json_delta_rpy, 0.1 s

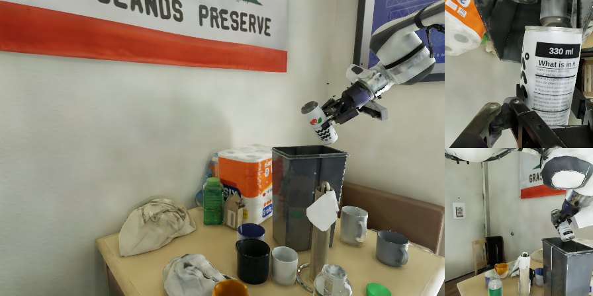R 713 -194 451, 50 58 -65, -84 50 -20, 52. Camera 260 569 538, 77 -60 -20, -61 -79 0

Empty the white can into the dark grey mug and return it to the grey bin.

{"arm": {"position": {"x": 5.9, "y": 3.8, "z": -3.1}, "rotation": {"roll": -0.4, "pitch": 0.2, "yaw": 0.0}}}
